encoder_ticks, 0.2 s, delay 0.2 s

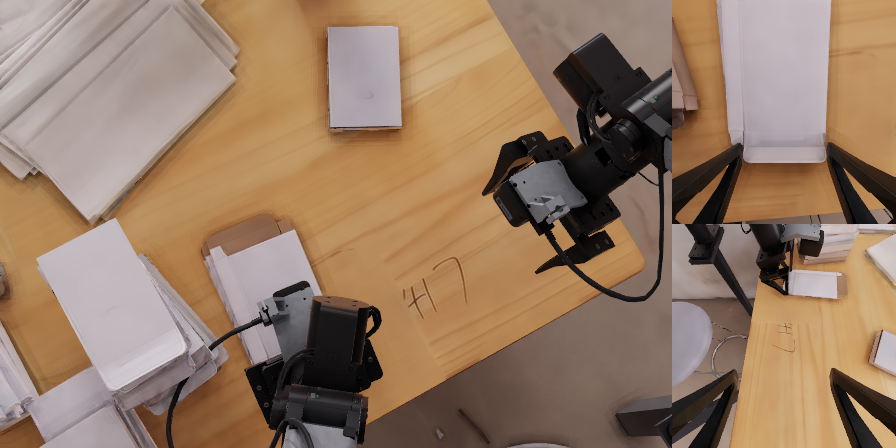R joints 5 99 73 -62 -44 -85, 302 -168 136, -4 69 -72, 100 2 -3, 98. L joints -40 105 61 -29 -11 -30, 308 95 26, 34 -4 -94, -14 -99 0, 90. Camera 206 120 1264, 17 -11 -98, -52 -86 0
2101,3176,2875,1342,1550,1084,98,1596,3237,2737,1718,1927,1707,90

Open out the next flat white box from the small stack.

2101,3176,2875,1342,1550,1084,98,1595,3235,2740,1716,1923,1706,85
